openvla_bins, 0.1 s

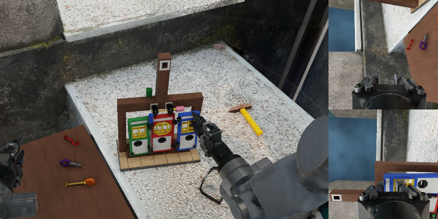R 84 25 979, -43 -63 65, -2 73 69, 28. L -352 90 860, -9 -41 91, -4 91 41, 36. Camera 869, 7 -72 -69

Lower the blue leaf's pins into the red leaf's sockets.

126 127 129 128 128 128 0 128 128 128 128 128 128 90
